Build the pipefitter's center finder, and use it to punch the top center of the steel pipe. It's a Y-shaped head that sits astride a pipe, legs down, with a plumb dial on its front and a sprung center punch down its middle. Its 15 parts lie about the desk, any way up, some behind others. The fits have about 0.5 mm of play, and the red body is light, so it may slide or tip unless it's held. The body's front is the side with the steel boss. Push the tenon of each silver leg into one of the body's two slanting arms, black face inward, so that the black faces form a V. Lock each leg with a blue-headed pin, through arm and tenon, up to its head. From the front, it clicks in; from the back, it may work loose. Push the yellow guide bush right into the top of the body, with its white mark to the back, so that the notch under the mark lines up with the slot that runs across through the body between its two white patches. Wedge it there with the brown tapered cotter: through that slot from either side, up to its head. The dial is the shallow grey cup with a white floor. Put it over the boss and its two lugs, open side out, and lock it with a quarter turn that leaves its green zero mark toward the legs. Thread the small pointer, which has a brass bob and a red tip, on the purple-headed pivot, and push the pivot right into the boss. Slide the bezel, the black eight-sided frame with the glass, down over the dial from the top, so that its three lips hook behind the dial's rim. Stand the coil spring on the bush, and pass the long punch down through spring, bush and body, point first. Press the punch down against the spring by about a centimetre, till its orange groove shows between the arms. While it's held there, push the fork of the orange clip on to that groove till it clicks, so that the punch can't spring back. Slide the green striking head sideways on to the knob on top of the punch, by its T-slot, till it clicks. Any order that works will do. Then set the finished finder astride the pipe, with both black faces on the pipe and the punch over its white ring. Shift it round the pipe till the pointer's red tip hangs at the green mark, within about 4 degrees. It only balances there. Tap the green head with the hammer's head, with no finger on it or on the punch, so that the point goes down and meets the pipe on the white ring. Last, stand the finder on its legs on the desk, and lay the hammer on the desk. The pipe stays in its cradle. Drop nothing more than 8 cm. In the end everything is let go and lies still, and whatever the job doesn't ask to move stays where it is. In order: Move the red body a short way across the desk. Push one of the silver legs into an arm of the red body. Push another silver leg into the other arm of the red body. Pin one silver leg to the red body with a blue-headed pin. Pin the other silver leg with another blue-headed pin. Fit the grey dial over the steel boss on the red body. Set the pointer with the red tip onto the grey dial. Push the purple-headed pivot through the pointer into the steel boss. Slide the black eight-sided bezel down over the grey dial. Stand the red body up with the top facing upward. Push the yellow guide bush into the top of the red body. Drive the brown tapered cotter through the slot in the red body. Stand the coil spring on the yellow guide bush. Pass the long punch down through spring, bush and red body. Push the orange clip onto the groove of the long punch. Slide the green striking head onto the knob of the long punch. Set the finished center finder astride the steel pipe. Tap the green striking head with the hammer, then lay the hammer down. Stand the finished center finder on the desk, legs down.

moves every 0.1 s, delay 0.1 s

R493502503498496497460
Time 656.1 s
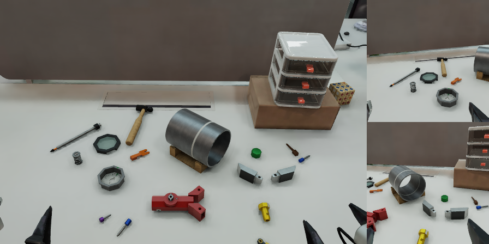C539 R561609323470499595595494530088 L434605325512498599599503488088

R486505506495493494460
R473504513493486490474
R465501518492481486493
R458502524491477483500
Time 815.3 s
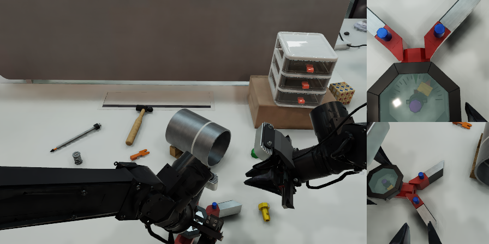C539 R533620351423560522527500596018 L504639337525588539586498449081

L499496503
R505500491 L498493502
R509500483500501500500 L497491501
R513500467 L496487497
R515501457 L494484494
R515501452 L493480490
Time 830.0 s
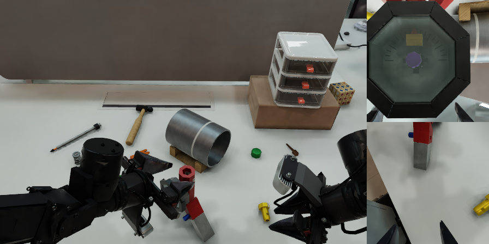C539 R543623330439576523549514586039 L497614348570540559435501576063

R509513531478533482500 L478489482507506510500
R510513530478533482500 L481495487514511520500
R510513528477532481500 L485500491520515528500
R510513526477532481500 L487500494523517530500
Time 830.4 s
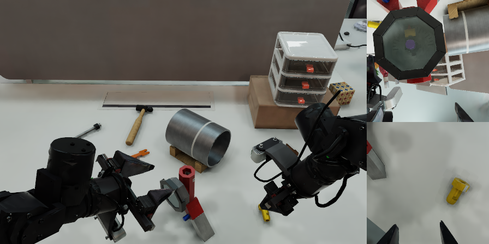C539 R544628343467593517581519555039 L489610342568545558443484580063

R511512523478531481500 L489500496526519532500
R511512521478531481500 L490501496527519533500
R510510515482525484500 L491501497527519534500
R509507508486519486500 L490500498527519534500
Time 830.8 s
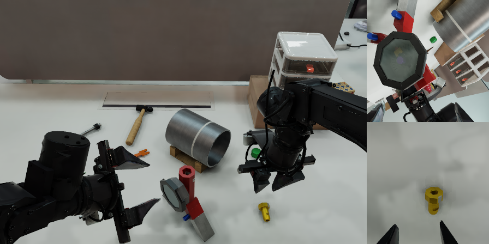C539 R545633354492600498598509518039 L485610341562553557476443579063

R509502503493510491500 L489500498528519534500
R508499500498505495500 L489500499528519534500
R507497499500502497500 L489500499528519534500
R505498500 L489501499527519534500
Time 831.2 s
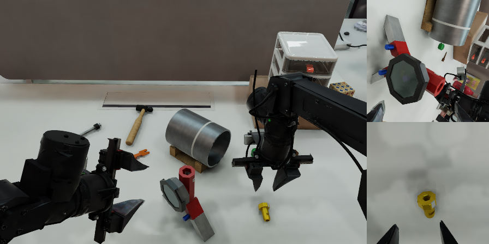C539 R546635356499599489600502505039 L481609340553558562522420556063

R505498500 L488501499527519534500
R505498501 L488501499527519535500
R503498500 L489500499527519534500
R502498500 L490498500528519534500
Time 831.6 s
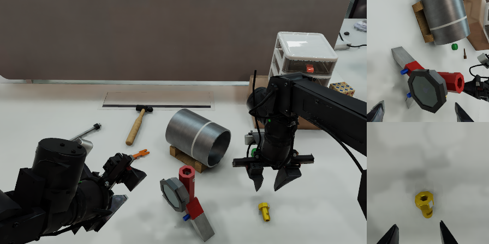C539 R547635356500599489600500504039 L477610339545558568565426520063

R501498500 L490497500528519534500
R501498500 L490497501528519534500
L489497501528518533500
L489496501528517533500
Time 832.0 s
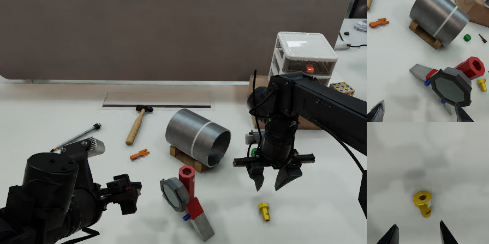C539 R547635356501599490600500504039 L473610338540552576589460481063

L491495502523514527500
L494495502518511521500
L499496501510507512500
L501497500505504505500
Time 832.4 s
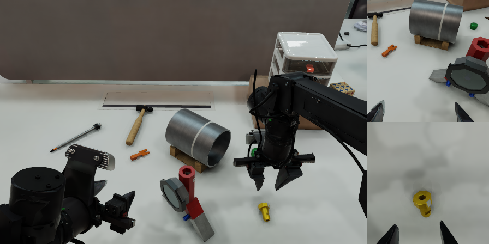C539 R547635356501599490600500504039 L471610337539545581591495459063

L502498500503502501500
L501498500
L501497501
L501497501
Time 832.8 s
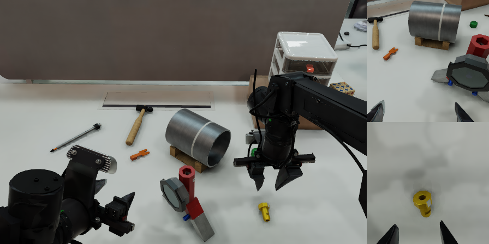C539 R547635356501599490600500504039 L471610337539544581590498457063

L501497501
L501497501
L501498501
hold
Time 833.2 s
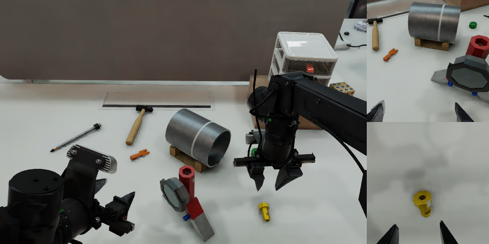C539 R547635356501599490600500504039 L471610337539543581590499457063

hold
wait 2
R498510499500499501500
R496520498501498501500
R495525498
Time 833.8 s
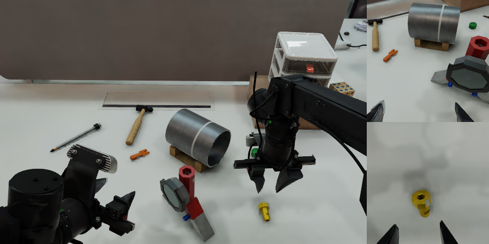C539 R547637354501599489600499504039 L471610337539543581590499457063

R496524500
R496519501
R497516502
R497512502
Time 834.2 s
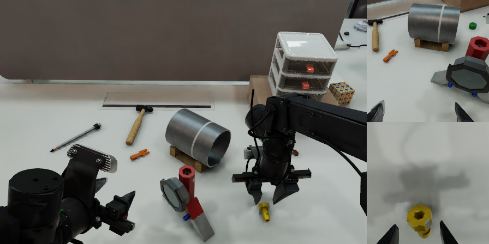C539 R547645353501599490600500505039 L471609337539543581590499457063

R497510501
R498507500
R498506500
R498504500
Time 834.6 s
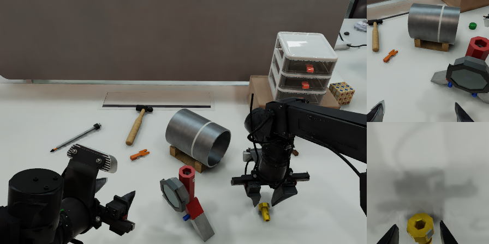C539 R547647354501600491600500505039 L471609337539543581590499457063

R498504500
R499504499499500501461
R498504499499500501461
R499503500499500501475
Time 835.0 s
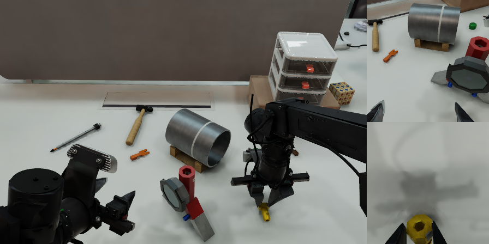C539 R547647354500600491600500505024 L471609337539543581590499457063

R499503500499500501477
R499502500499500501477
R499502500499500500477
R499502500
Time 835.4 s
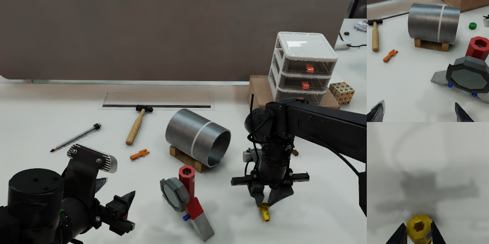C539 R547647354500600490600500505023 L471609337539543581590499457063

R499502500
R499502500
R499502500
R499502500
R499502500
R499502500
R499502500
R499498499
R499494499
R496482499502497503490
R493470499504495504490
R487455500510490509490
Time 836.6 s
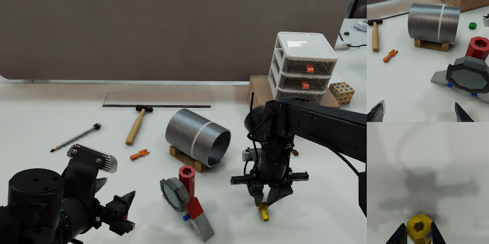C539 R546645354498600491600502506023 L471609337539543581590499457063

R481448501515486513490
R474445500520480517490
R470446500522477519490
R466446500524475520490
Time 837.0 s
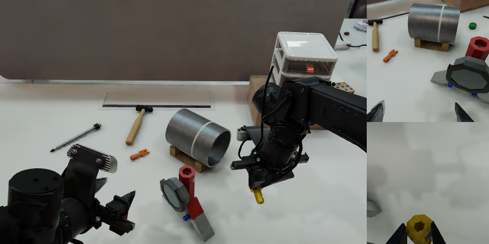C539 R538627353480598507595517527024 L471609337539543581590499457063

R465448500526474521490
R464452500527473522490
R464455501527473523490
R463460501528473523490
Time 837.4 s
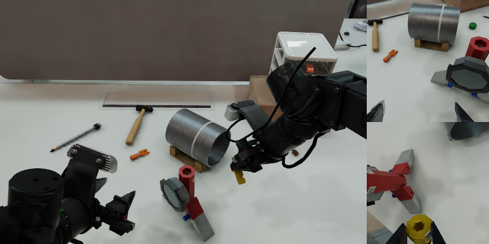C539 R526611352449583523574528561024 L471609337539543581590499457063

R463462500529473523490
R464467500529473523490
R465470499529473523490
R468478497527475522490
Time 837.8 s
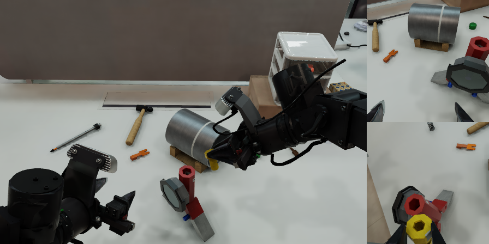C539 R513601352420556523541522588024 L471609337539543581590499457063

R470485496525477520490
R479497496519483515490
R486503496515488511490
R494503500509494506490
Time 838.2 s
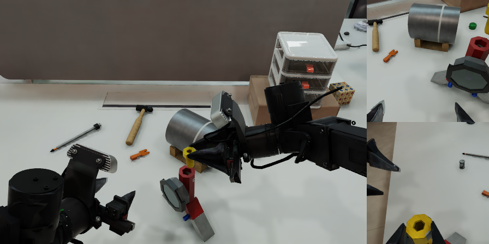C539 R503601351406531512515505599024 L471609337539543581590499457063

R499501502505498503490
R501497502503499502490
R501496501502499502490
R500495500
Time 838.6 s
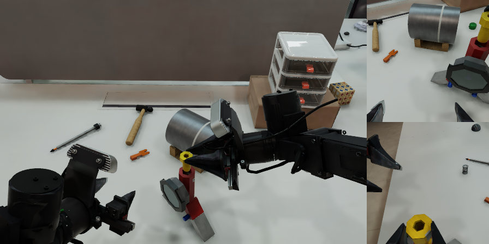C539 R502603351404528510511502599024 L471609337539543581590499457063

R500494500
R500495500
R500495500
R500495500
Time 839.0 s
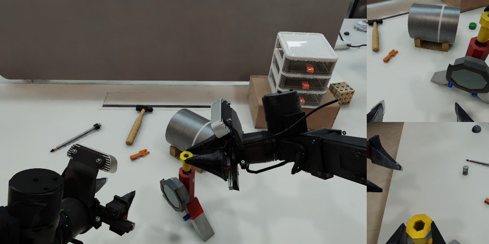C539 R502603351404527510511501599024 L471609337539543581590499457063

R500496500
R500497500
R500497500
R500497500
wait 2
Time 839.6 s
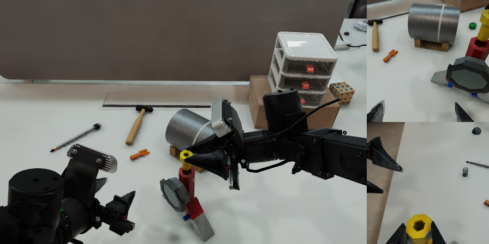C539 R502602351404526510510500599024 L471609337539543581590499457063

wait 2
R500502500
R501504500
R501506499501500500490
R501507499
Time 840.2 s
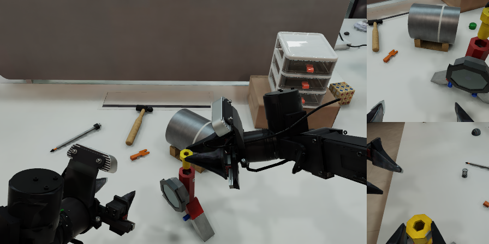C539 R502602351404526510510500599024 L471609337539543581590499457063

R500506499
R500505499
R500505499
R500504500
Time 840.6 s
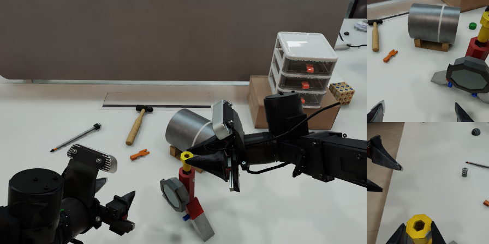C539 R502603351404526510510499599024 L471609337539543581590499457063

R500503500
R500503500
R500503500
R500503500
R500502500
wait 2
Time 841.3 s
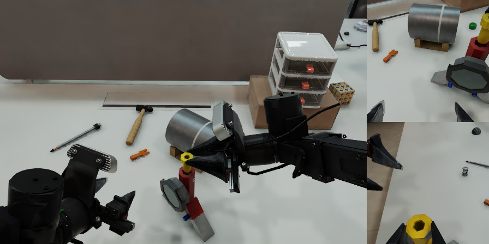C539 R502604350404526510510499599024 L471609337539543581590499457063

hold
R500504500
R500507500
R500505501
R500503501
R500503501
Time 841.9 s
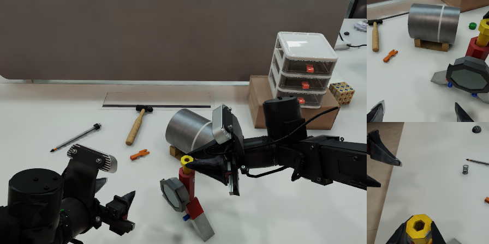C539 R502606350404526510510500599024 L471609337539543581590499457063

R500506500
R500507500
R500508501500500501490
R500508500
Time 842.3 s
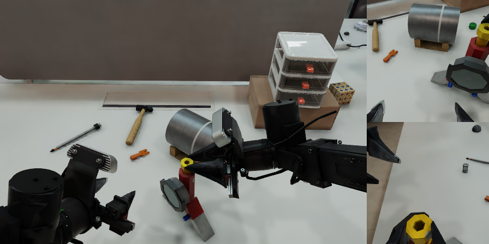C539 R502608351404526510510499599024 L471609337539543581590499457063

R499507500
R499505500
R500506500
R500507501
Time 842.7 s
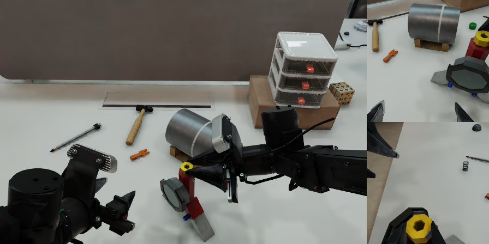C539 R502611351404525510510499599024 L471609337539543581590499457063

R500507500
R500508501
R500508501
R501507501
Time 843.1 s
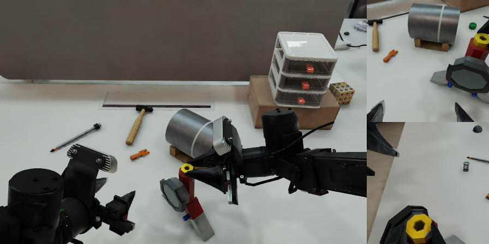C539 R502612351403524509509499600024 L471609337539543581590499457063

R501507501
R501507501
R501507501
R501507501
R501507501
R501506501
R501503501
R501500500
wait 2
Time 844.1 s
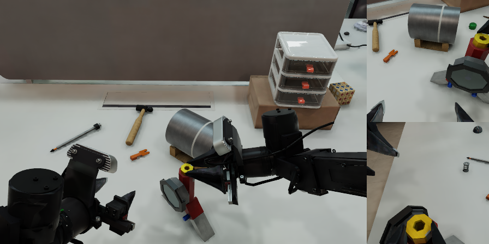C539 R503612351403524510510498600024 L471609337539543581590499457063

R500501501499501499533
R500501500499500499533
R500499499499499500526
R499496499501499502507
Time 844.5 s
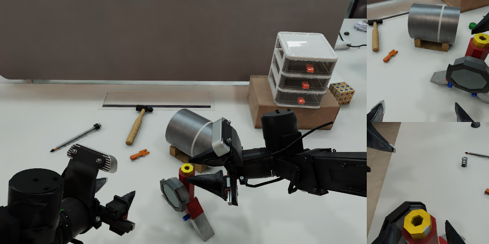C539 R503614351404527511511500599051 L471609337539543581590499457063

R499494500
R499495500
R499496499
R503497499
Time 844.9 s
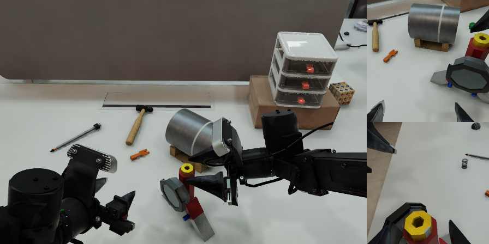C539 R503613351404525511511499599055 L471609337539543581590499457063

R506497500
R513495498
R519494497
R531500503499505499500
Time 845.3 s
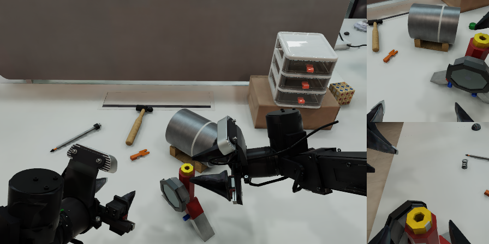C539 R506612351404525510511500599055 L471609337539543581590499457063

R540508510498510497500
R547516518497516496500
R549520522497520496500
R551523526498524496500
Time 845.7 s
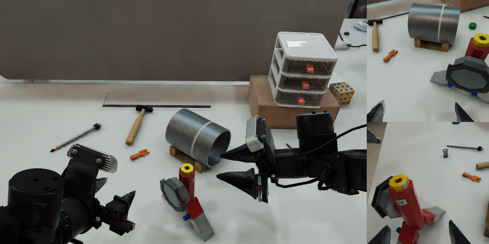C539 R521615355407528524525502597055 L471609337539543581590499457063

R552522529498525496500
R553522530498526496500
R553524530497526496500
R554525530496526496468
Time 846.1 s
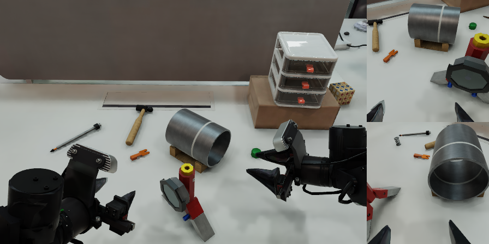C539 R541624366420534550554503584055 L471609337539543581590499457063

R555524530496527496468
R555525530497527496480
R555525529497527496500
R556524528497527496500
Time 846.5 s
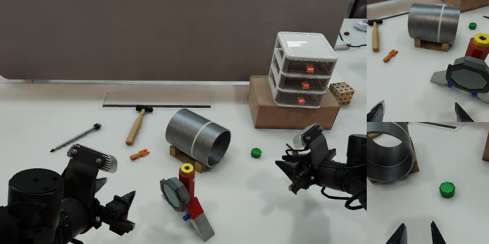C539 R561634377443541571579504561023 L471609337539543581590499457063

R557521529497527496500
R547516523498522497500
R537512517499517497500
R518505510500509498500
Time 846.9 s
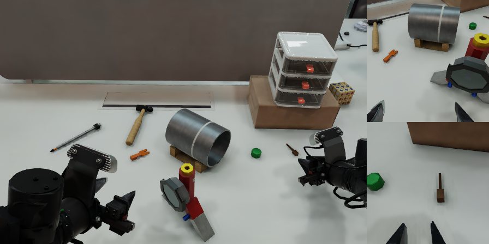C539 R579643386468547582594502535023 L471609337539543581590499457063

R504500505501503499500
R500498502
R501499502
R501499502
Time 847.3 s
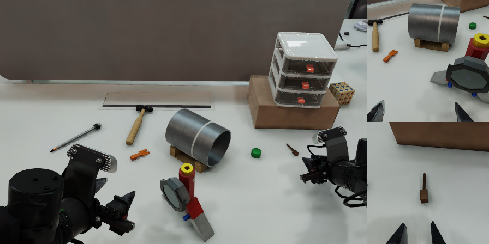C539 R582643388473547584595501531023 L471609337539543581590499457063

hold
hold
hold
hold
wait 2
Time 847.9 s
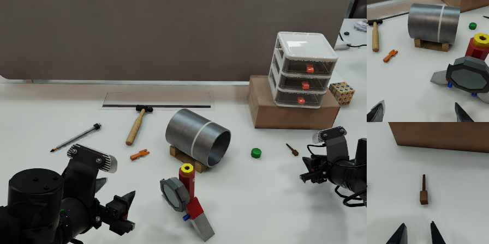C539 R582643388473547584595501530023 L471609337539543581590499457063

hold
hold
R498505509
R495509518
R493511520
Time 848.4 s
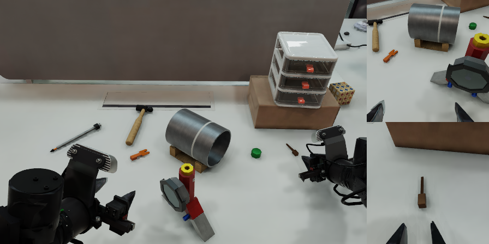C539 R582644390473547584595500530023 L471609337539543581590499457063

R494509519
R496507516
R497507514
R497505510
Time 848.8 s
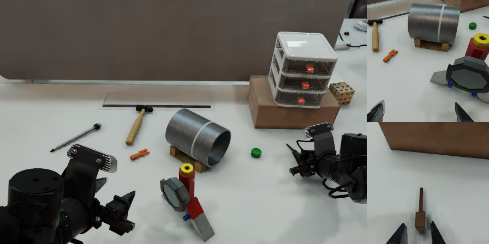C539 R579648397473547584595500530023 L471609337539543581590499457063

R498504506
R499502503
hold
R502499500
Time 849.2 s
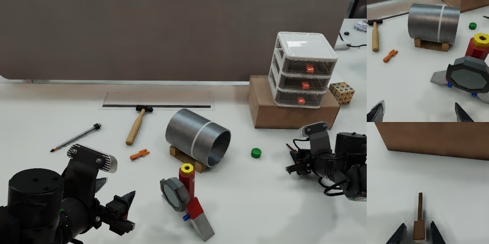C539 R579650400473547584595500530023 L471609337539543581590499457063

R505499500500501500500
R504500500
R502500500
R502500500500501500477
R502500500500501500477
R501500500500500500490
